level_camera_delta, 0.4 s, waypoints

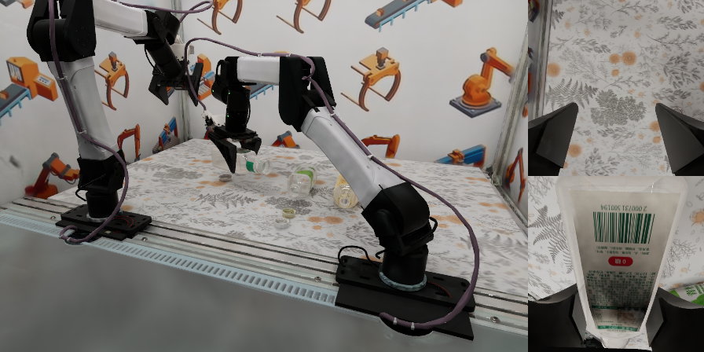R -63 283 862, -13 99 10, 74 3 68, 54. L -250 135 1041, 17 68 71, 97 0 -23, 93. Camera 358, 0 34 94, 100 0 0

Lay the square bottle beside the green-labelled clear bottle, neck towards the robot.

R544508530505581496497 L500500500500500500501
